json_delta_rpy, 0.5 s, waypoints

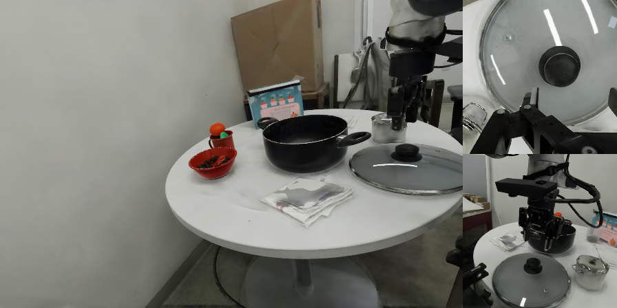R 374 -127 112, -1 3 -100, 1 100 3, 70. Camera 184 462 345, 79 -47 -40, -58 -79 -21

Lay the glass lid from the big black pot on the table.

{"arm": {"position": {"x": -11.7, "y": -4.0, "z": 64.9}, "rotation": {"roll": -1.5, "pitch": -0.5, "yaw": 0.5}, "grip": 0.82}}
